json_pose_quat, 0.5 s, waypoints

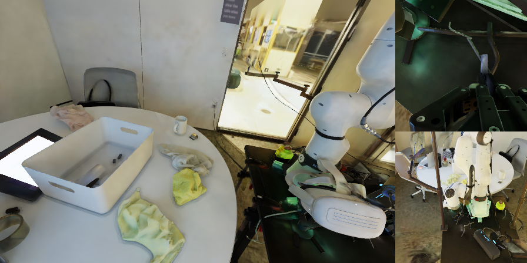R -117 186 120, 33 -15 -93, -78 -60 -18, 8. Camera 454 548 594, 5 -85 -53, -98 -15 14
{"arm": {"position": [-0.117, 0.186, 0.120], "rotation": [0.007, -0.876, 0.445, -0.186], "gripper": 0.008}}

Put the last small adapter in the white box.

{"arm": {"position": [-0.106, 0.170, 0.230], "rotation": [0.057, -0.834, 0.510, -0.202], "gripper": 0.000}}
